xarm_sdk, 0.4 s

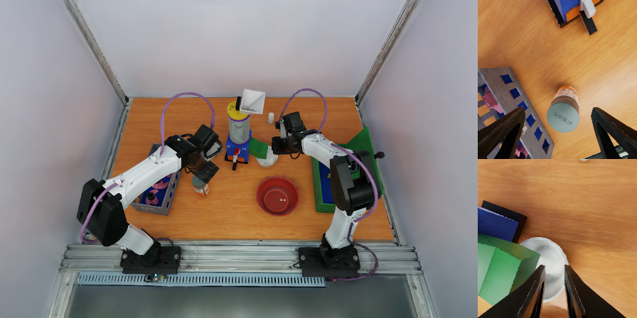R 413 -146 81, 42 30 -86, 19 -95 -24, 19. L 279 132 154, 31 -4 -95, -60 -78 -16, 73. Camera -160 -12 966, 51 2 -86, 1 -100 -1
right.set_servo_cartesian([413.0, -145.8, 81.3, -164.1, -27.2, 3.8])
right.set_gripper_position(177)
left.set_servo_cartesian([278.7, 131.8, 153.6, -170.2, -15.4, -40.4])
left.set_gripper_position(676)

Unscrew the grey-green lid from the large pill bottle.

right.set_servo_cartesian([413.0, -145.8, 81.4, -164.1, -27.2, 3.8])
right.set_gripper_position(184)
left.set_servo_cartesian([254.9, 154.3, 151.3, -180.0, 0.1, -29.8])
left.set_gripper_position(686)
